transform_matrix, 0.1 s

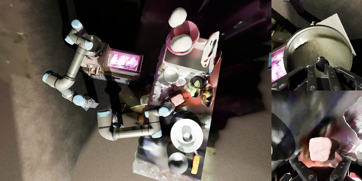R 573 -527 498, 46 -18 -87, 37 93 0, 87. L 530 504 409, 0 0 -100, 0 100 0, 27. Camera 288 -337 1716, 13 11 -98, 64 -76 0
right matrix: -0.806 0.368 0.464 0.573 0.320 0.930 -0.181 -0.527 -0.498 0.002 -0.867 0.498; gripper: 0.087
left matrix: -1.000 0.000 0.001 0.530 0.000 1.000 0.002 0.504 -0.001 0.002 -1.000 0.409; gripper: 0.027

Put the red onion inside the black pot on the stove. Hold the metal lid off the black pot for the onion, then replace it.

right matrix: -0.807 0.365 0.464 0.572 0.316 0.931 -0.183 -0.529 -0.499 -0.002 -0.867 0.498
left matrix: -1.000 0.000 0.000 0.530 0.000 1.000 0.002 0.504 0.000 0.002 -1.000 0.409; gripper: 0.000
